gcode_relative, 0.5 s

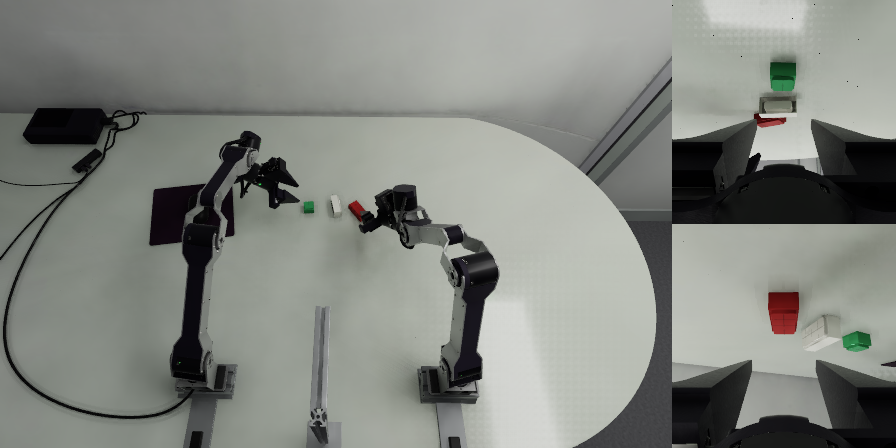R 464 -113 86, 65 46 -61, -58 82 0, 54. L 512 106 92, 9 -71 -70, 99 12 0, 53. Camera -163 -13 1029, 52 0 -85, 2 -100 1

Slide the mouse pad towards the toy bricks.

T1 G91 G1 X-0.9 Y-0.3 Z-1.0 A0.0 B0.0 C0.0 S54.0
T2 G91 G1 X-3.5 Y43.8 Z-0.3 A1.1 B-1.1 C19.7 S53.6
